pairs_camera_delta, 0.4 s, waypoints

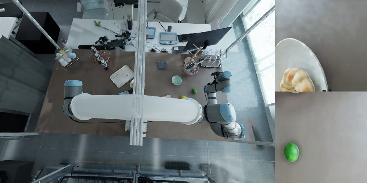R 854 -64 1426, 13 29 95, 98 -16 -9, 88. L -61 -12 1609, 40 -23 88, -50 76 43, 6. Camera 1583, 1 -31 -95

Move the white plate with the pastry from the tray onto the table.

L: position x=+0 y=+3 z=+6 rotation rx=+0.1 ry=+0.1 rz=+0.5 grip=-5
